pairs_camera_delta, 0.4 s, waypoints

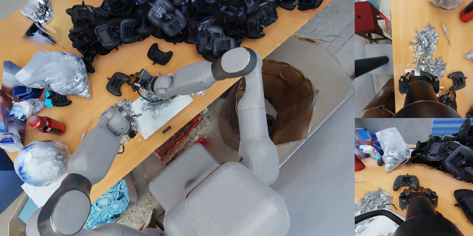R -252 -199 1224, -68 -22 70, 47 -87 18, 32. L -208 57 1109, 2 13 99, -66 -74 11, 19. Camera 1906, 0 -20 -98

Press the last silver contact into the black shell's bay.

R: position x=+0 y=+0 z=+0 grip=-10 | L: position x=+23 y=+46 z=+33 rotation rx=-3.8 ry=-0.5 rz=+1.6 grip=-1
